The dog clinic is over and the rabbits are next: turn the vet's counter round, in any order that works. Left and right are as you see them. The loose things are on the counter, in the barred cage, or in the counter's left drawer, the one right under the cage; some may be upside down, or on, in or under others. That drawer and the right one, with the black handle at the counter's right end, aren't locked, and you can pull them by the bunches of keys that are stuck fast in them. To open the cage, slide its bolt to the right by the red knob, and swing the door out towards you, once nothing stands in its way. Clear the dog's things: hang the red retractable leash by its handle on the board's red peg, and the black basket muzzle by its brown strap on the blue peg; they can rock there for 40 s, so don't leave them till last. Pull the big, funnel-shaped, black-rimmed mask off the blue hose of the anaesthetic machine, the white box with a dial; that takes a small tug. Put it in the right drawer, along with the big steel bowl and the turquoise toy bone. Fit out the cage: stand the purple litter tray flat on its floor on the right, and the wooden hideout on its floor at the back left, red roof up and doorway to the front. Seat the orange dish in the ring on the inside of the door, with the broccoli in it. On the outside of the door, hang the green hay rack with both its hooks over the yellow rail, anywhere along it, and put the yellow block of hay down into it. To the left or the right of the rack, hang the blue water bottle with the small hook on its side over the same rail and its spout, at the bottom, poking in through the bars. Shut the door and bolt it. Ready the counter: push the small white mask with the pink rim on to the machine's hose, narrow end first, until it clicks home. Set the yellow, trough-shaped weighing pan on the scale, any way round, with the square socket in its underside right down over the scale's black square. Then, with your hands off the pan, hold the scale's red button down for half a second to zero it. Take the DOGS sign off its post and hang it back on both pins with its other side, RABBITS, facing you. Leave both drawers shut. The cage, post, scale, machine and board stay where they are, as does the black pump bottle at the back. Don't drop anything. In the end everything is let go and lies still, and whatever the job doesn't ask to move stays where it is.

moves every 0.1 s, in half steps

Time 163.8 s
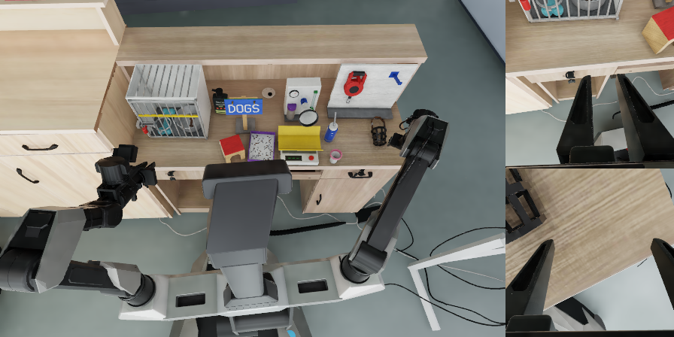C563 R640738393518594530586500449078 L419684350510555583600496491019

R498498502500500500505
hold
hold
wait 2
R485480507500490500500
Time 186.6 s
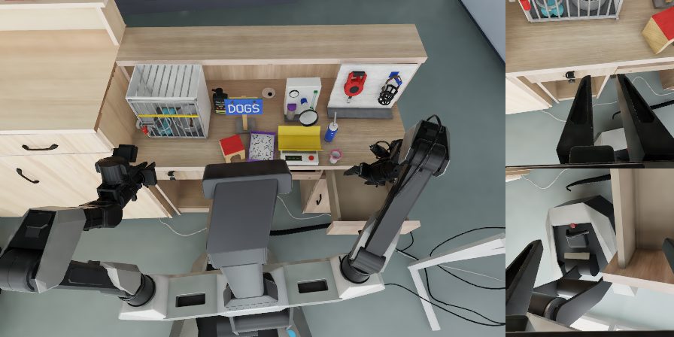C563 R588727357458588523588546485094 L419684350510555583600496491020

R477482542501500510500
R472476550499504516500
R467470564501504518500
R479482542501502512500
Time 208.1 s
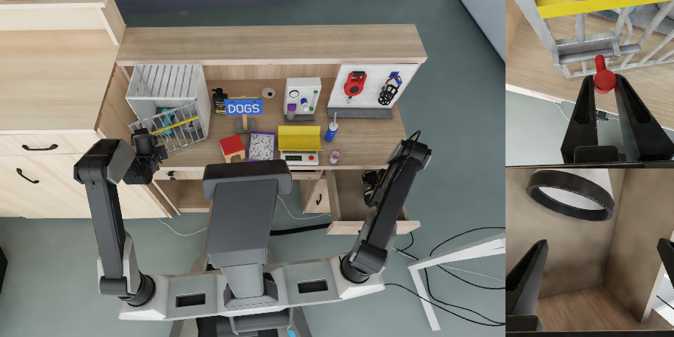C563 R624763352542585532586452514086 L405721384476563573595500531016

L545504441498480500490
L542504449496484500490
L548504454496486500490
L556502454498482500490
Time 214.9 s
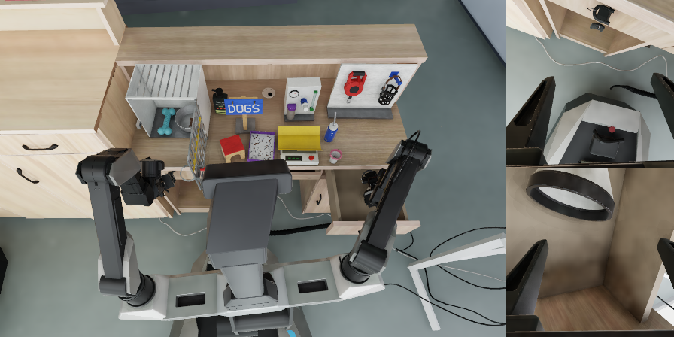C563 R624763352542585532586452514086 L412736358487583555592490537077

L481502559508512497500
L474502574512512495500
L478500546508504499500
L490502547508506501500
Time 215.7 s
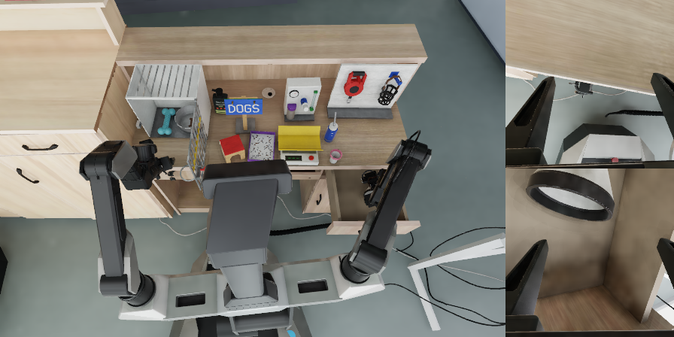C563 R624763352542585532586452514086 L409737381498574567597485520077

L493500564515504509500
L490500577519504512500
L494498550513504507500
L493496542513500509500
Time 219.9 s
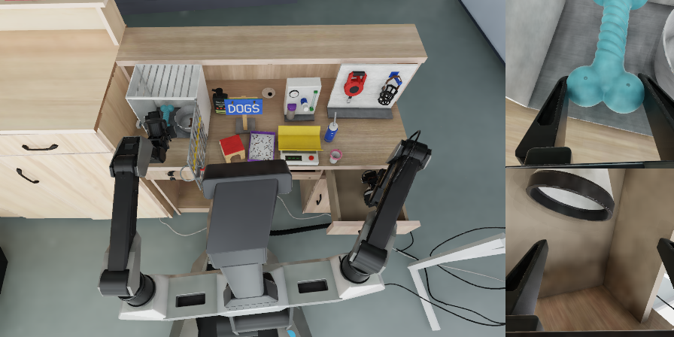C563 R624763352542585532586452514086 L403738423480550584597500523054

hold
hold
hold
R482490501498510506462 L506480478498492502490
R464482503497520512462 L512458457498484504490
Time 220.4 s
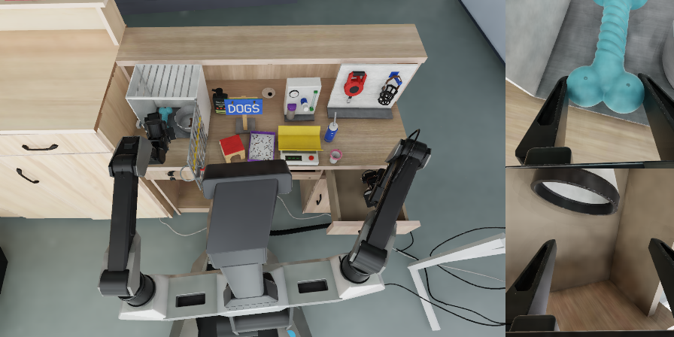C563 R622763350541587527589455509063 L401737419475552582596503528054

R455472514497518514476 L518438453498494500490
R458470519499518512494 L531432458498508498490
R460468521499518510500 L524436456496510498490
R475478516500508506500 L512460471498506498490
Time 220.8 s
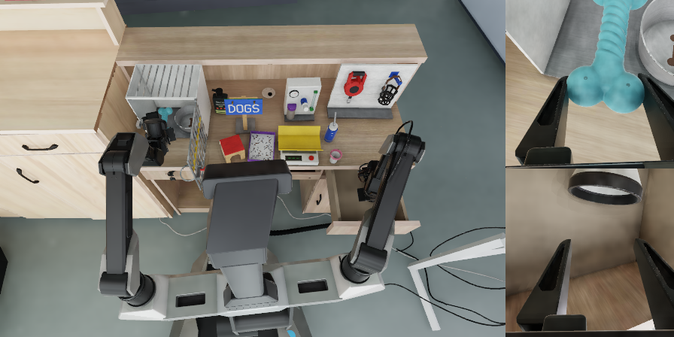C563 R614759352536591519593463498048 L406726411477553581597502525054

R475478516502508506500 L513462469498508498490
R467478509499518510500 L520460455494512496490
R459476511497518512500 L522450446492512495490
R475480514500510506500 L513458469498508498490
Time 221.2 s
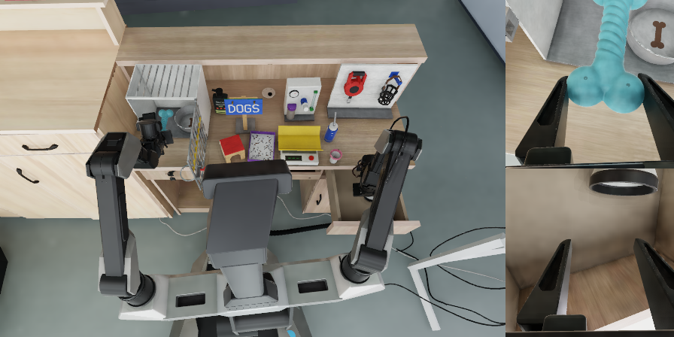C563 R608756352532594513594470487048 L408718403484557581598501519054

R475480514500510506500 L516460471500508500490
R465480509497518512500 L525460458496510500490
R457474513499518514500 L532448450496512498490
R475480514502510506500 L522458474502508498490
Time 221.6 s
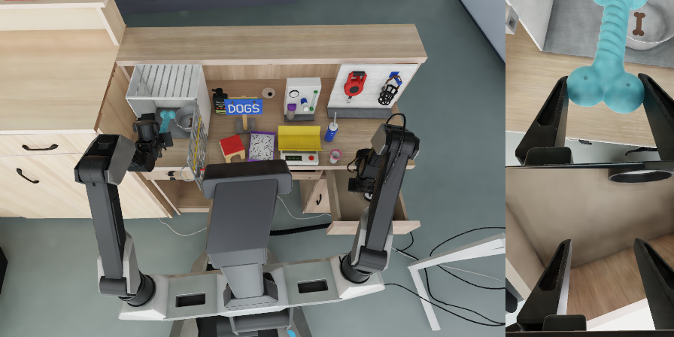C563 R602752353527596508594476476048 L412711396489558581599500513054

R475482512500510506500 L520460474502506500490
R465480509497518512500 L527458464498508502490
R457476511497518514500 L535440459502508502490
R473482512501510508500 L524454478504506500490
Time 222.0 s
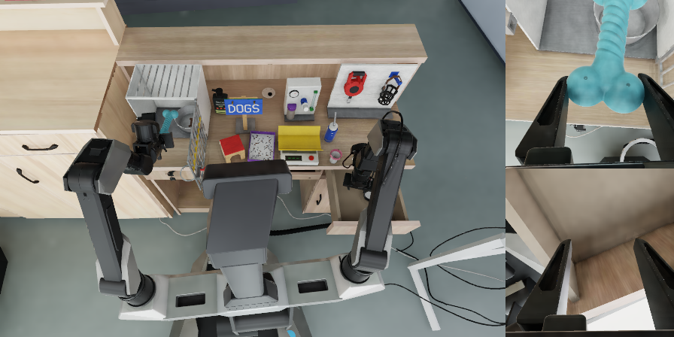C563 R596749354521598502592481466048 L417702390492558581600501509054

R473484510501510508500 L522458478504504502490
R463482507497518512500 L526454472502504504490
R457476511497518514500 L537436469504506504490
R473484512499508508500 L526452482506504502490
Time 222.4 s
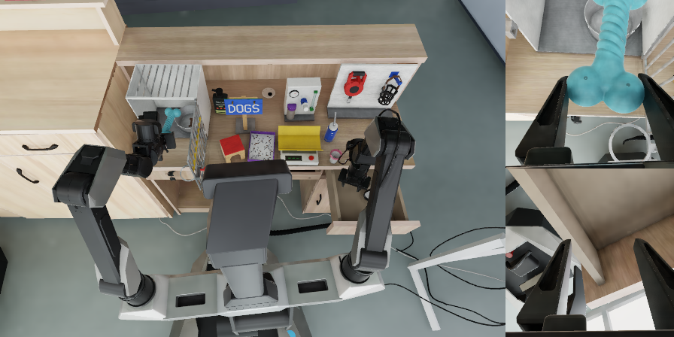C563 R589746355514599499589487456048 L422693385493556582600503506054

R473484510499510508500 L526456482506504502490
R463482505497518512500 L528454472504506506490
R457476509497520512500 L539438467505508506490
R473484510499510508500 L526454480506504502490
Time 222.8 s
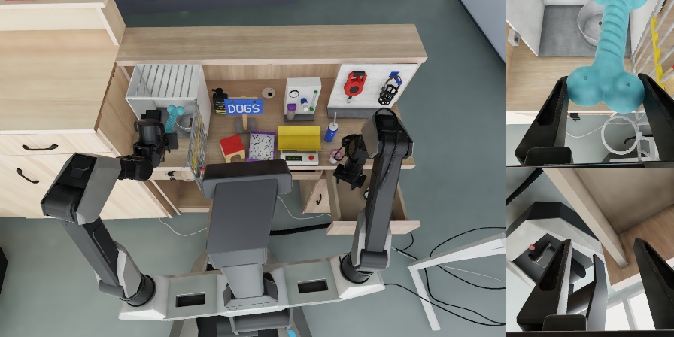C563 R583742356507600495583492445048 L427685380494554584600507503054

R471484510499510508500 L537466485504510502490
R463480505497518512500 L552468482500516506490
R455476508497518514500 L566460481501520508490
R455476510497520514500 L571468494502522506490
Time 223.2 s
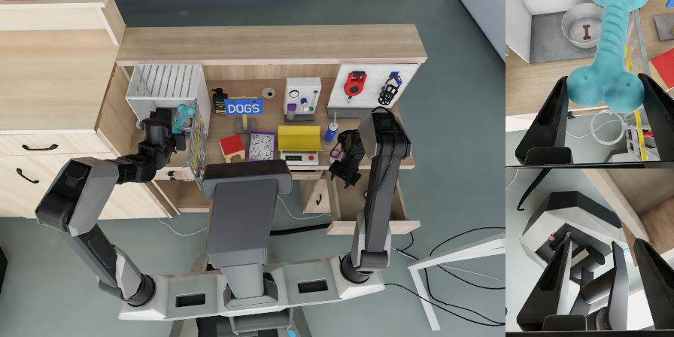C563 R576739356498600492576497435048 L437679376500554584599512493054

R455476510497522514500 L576492504497524508490
R457476509497520514500 L572506508493522507490
R459476509499518514500 L573520510491522507490
R457476509499518512500 L573524514494524505490
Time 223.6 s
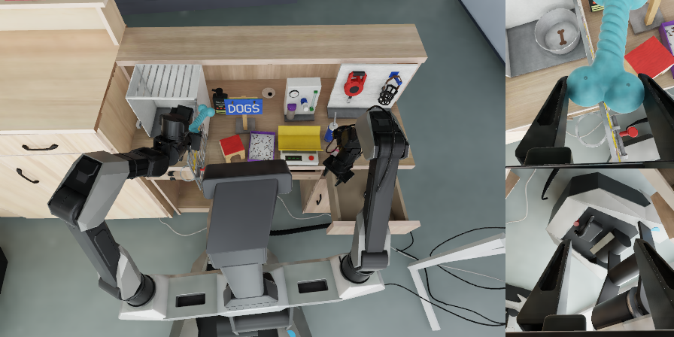C563 R567735358487599491565502424048 L451681378510558581596516477054

R457476509497518512500 L573530516494524505490
R471484506497510508500 L543520510496514504490
R473484506499512508500 L546520506496514504490
R463482505497518512500 L558524507494520505490
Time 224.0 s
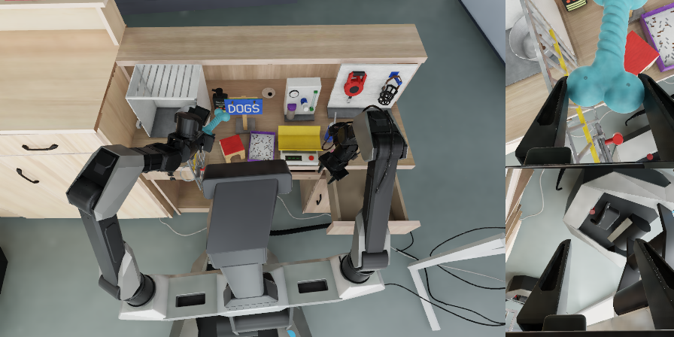C563 R561731359479597491555504417048 L461686380517562577592519465054

R457476507497518514500 L574530508494524505490
R473484506499510508500 L546524504496514504490
R473484506499512508500 L546522500496514502490
R463480505497518512500 L556526499494520504490
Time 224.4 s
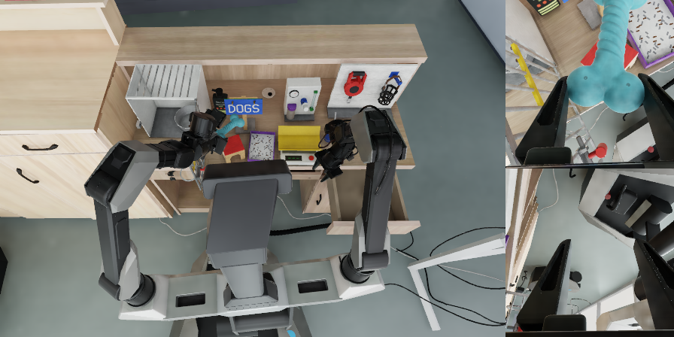C563 R554728360471596492544506411048 L471692380524565572586520453054

R457476507497518514500 L570532500494524505490
R474484504499510510500 L544528498496514504490
R473484506499512508500 L545526496496514502490
R463480507497518512500 L557528493496518504490
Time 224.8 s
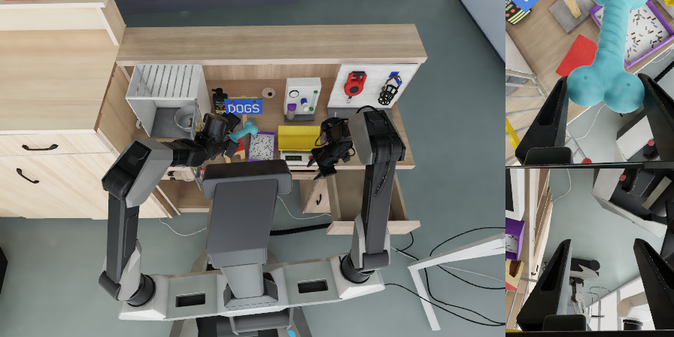C563 R548725360464593493533506406048 L480698380530569566579521442054

R455476506497518514500 L569534492496522504490
R471484508499510508500 L545528490496516504490
R475486506501510508500 L541526489496514504490
R469484508499516510500 L553528488496518504490
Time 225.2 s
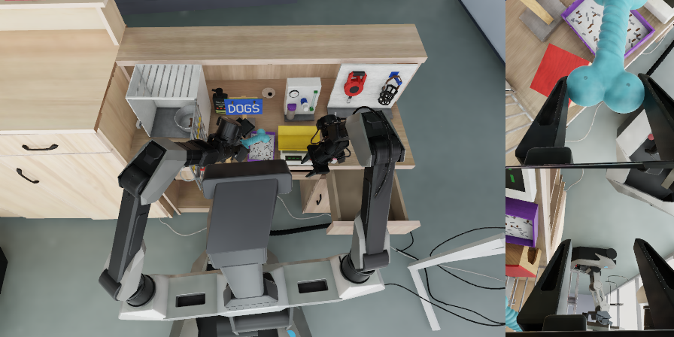C563 R542721362457590496522507403048 L490704378535572560571521433054

R463478507499516512500 L568536483496522504490
R476486502499508508500 L545530486496516504490
R490494499 L541528483496514502490
L550530480496518502490
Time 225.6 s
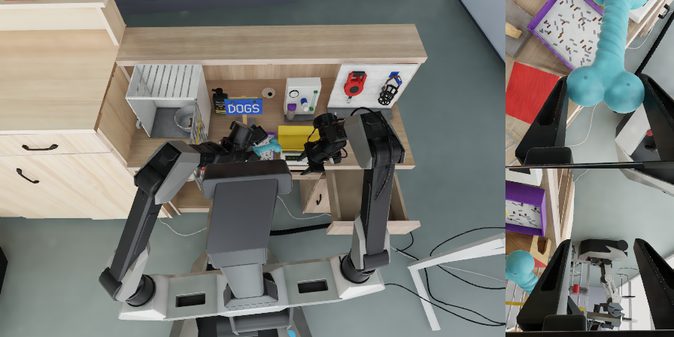C563 R538719362453588498516507402048 L500711375540575553562521424054

L558538479496522504490
L542530481496516504490
L540530479496514502490
L546530476496518502490
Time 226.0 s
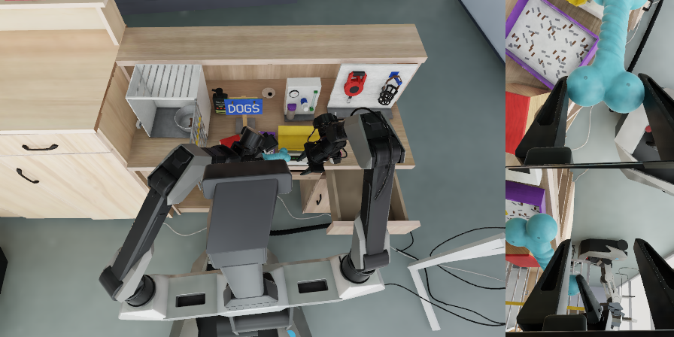C563 R538719362453588498516507402048 L508717371544577546552520417054

L548534474498518504490
L540530475498514504490
L532524478496512502490
L525518484498510500490
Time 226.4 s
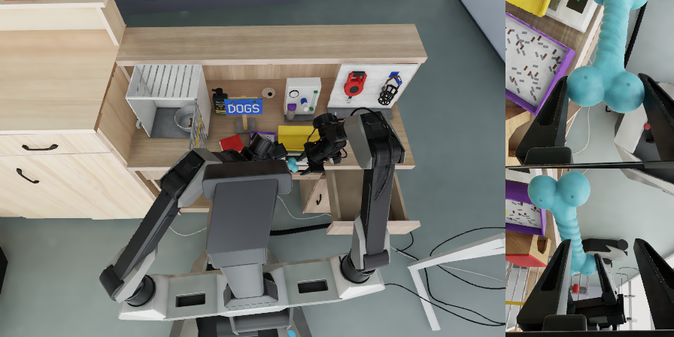C563 R538719362453588498516507402048 L515724367546580539543519412054

L523512488500508500490
L521512486498508500490
L519508487498508500490
L515508491500506500490
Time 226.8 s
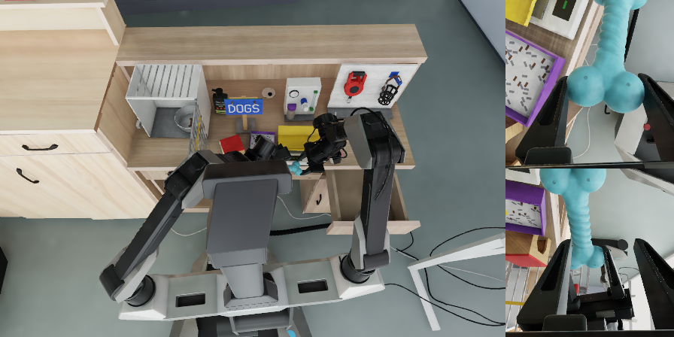C563 R538719362453588498516507402048 L518726365548580537539518410054

L513508491500506500490
L513508489
L515506491498504500490
L513502493
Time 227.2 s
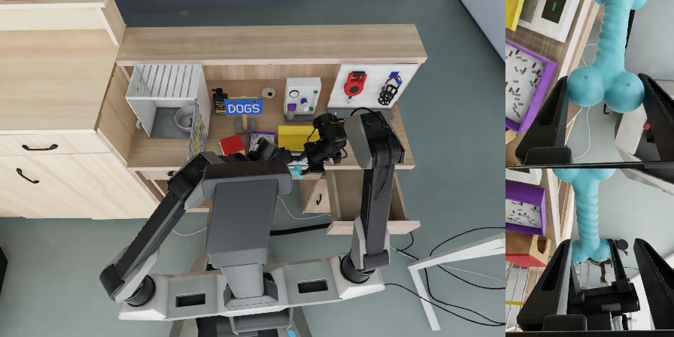C563 R538719362453588498516507402048 L519728364548580535537518409054

L508498497
L504498496
L504498498
L504498498
L504498498
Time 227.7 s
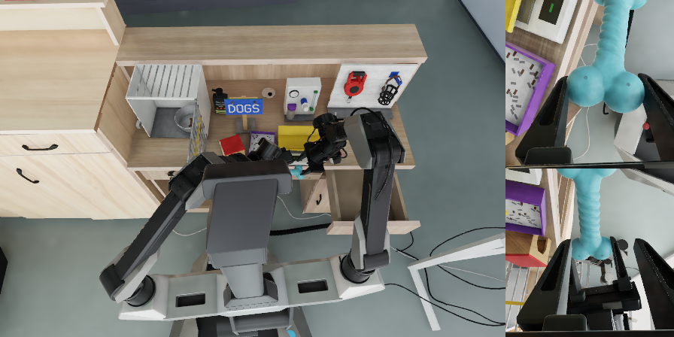C563 R538719362453588498516507402048 L520728363548580535536518409054

L504498498
hold
hold
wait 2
R485522507502498498500
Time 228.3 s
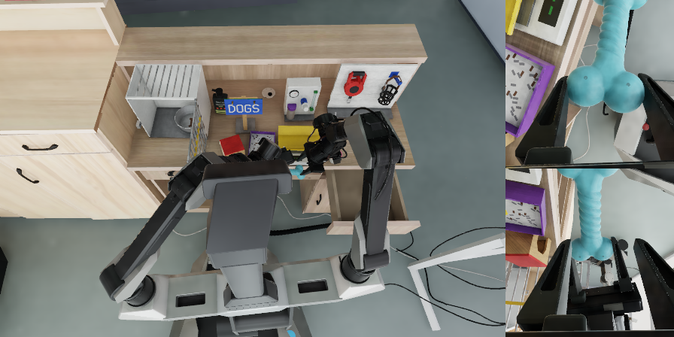C563 R537719363453588499516508402048 L520728363549580535536518408054

R471538512
R476536504
R482536499498496496500
R484536503
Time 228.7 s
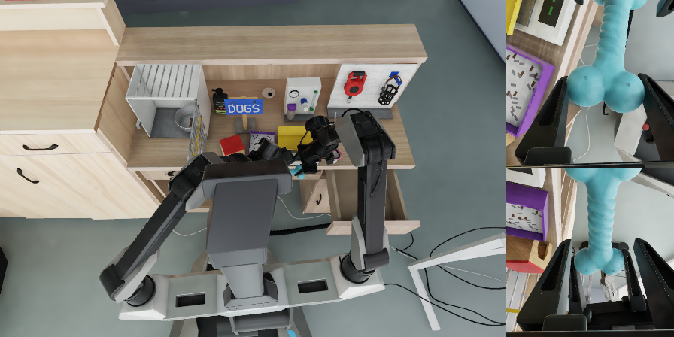C563 R533725364453588500518510402048 L520728363549580535536518408054

R482534501
R488532495
R494522496
R496518498
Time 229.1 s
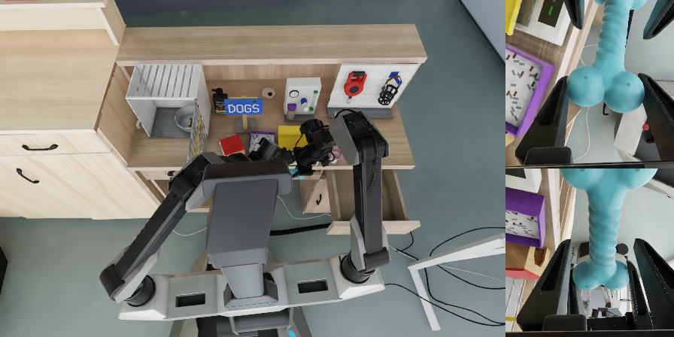C563 R530729364454589500518509402048 L520728363549580535536518408054

R494516500
R494518500
R494518498
R496520498
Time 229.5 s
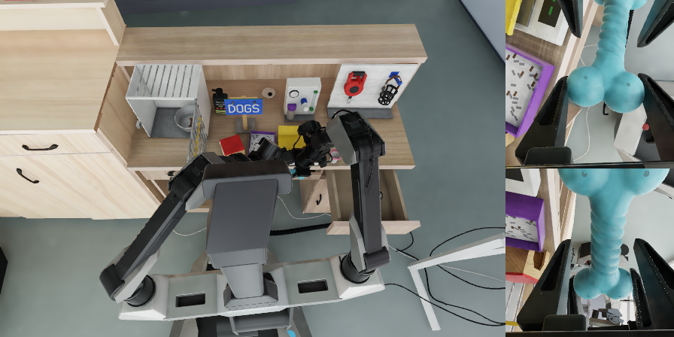C563 R529731365453589500518509402048 L520728363549580535536518408054

R496516498
R500510498498500498460
R502506498500500498460
R502504500500500498467
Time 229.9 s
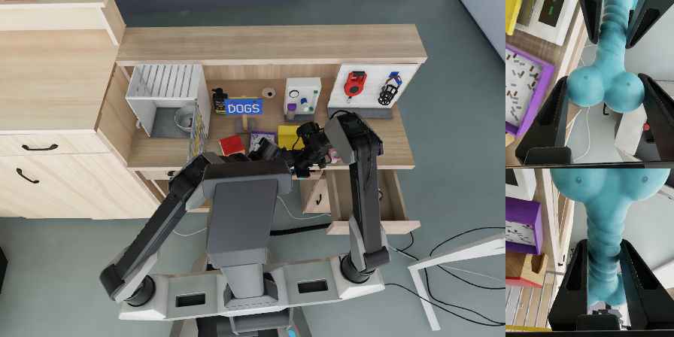C563 R528733364454589499518509402023 L520728363548580535536518408054

R502502500500500498478
R502502500500500500478
R502502500500500500478
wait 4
L498500500500502500518
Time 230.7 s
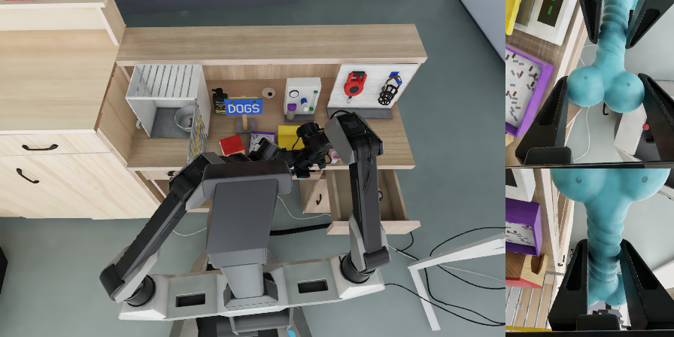C563 R528733364454589499518509402023 L520728363549580534536518408055

L498500500500502500518
L498500500500500500514
hold
hold
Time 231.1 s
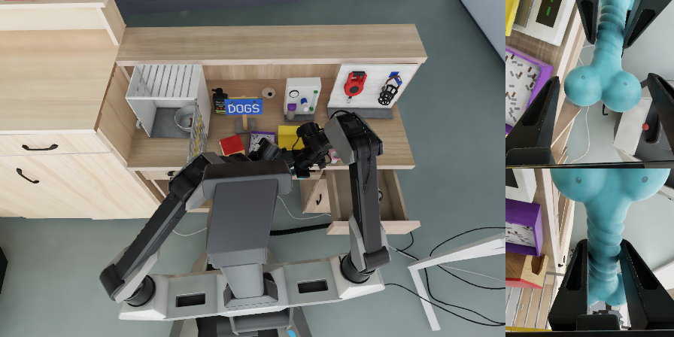C563 R528733364454589500518509402023 L520728363549580534535517408070

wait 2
L487478491
L471454482
L464434479
L461432481502498498500
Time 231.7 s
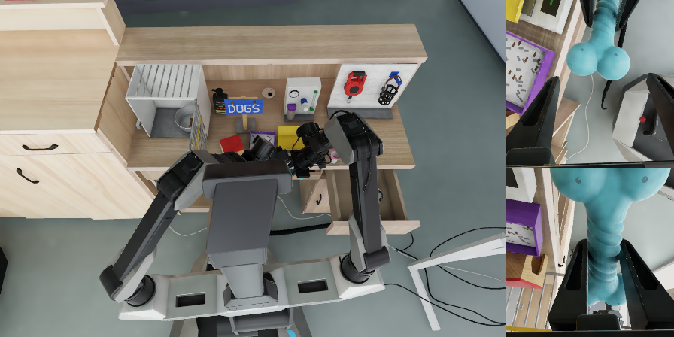C563 R528733364454589500518509402023 L515719359549581534535517408070

L473458486
L465466489502492498500
L451464490504486496500
L445462488504486496500
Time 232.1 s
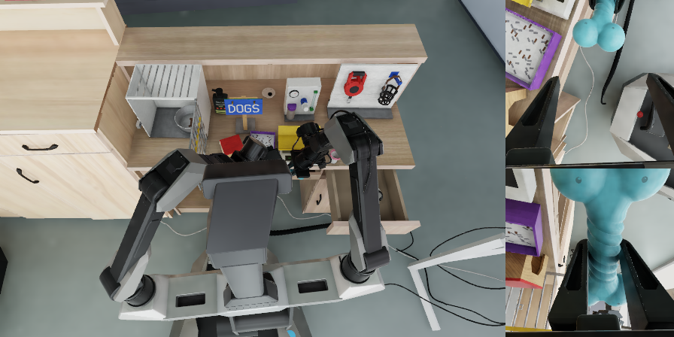C563 R528733364454589500518509402023 L508712356548579538540518410070

R520506502500502496490 L440456495506484495500
R542510505500502494490 L434462497506482495500
R555514508500504494490 L430464494506480495500
R540510505500506496490 L454476496504486496500
